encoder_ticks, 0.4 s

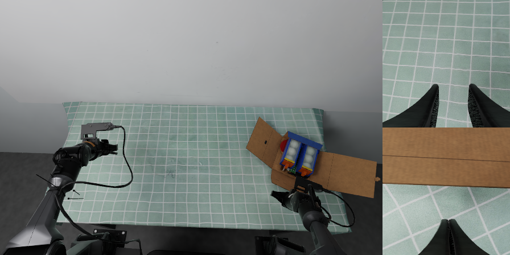R joints -19 69 -18 -4 27 9, 172 -368 52, 23 -13 -97, -38 -92 3, 0. L joints 9 76 -48 -1 33 2, 326 336 184, 58 12 -81, 11 -99 -6, 29. Camera -7 -4 911, 50 1 -87, 3 -100 0
1833,2834,1849,2002,2356,2150,0,2150,2911,1501,2042,2419,2065,29

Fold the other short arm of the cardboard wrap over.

1831,2826,1838,2007,2339,2139,0,2150,2911,1501,2042,2419,2065,30
